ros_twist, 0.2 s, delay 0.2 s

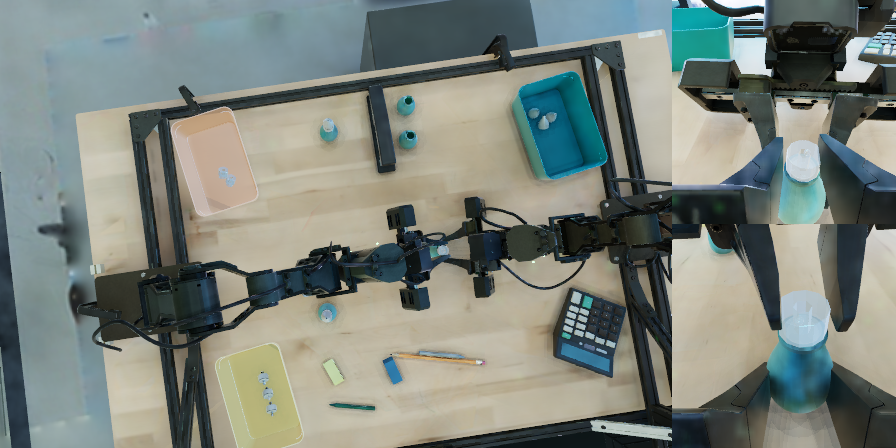R 13 -74 28, 5 88 -47, 100 -5 1, 28. L 12 -62 77, 2 -92 -38, -100 -1 -2, 19. Camera 34 131 1009, 6 -1 -100, -15 -99 0

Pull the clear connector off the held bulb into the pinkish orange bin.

right_twist: {linear: {x: 0.002, y: 0.012, z: 0.022}, angular: {x: 0.00, y: 0.00, z: 0.00}}
right_gripper: {position: 0.015}
left_twist: {linear: {x: -0.001, y: 0.006, z: 0.029}, angular: {x: 0.02, y: 0.00, z: 0.00}}
left_gripper: {position: 0.006}
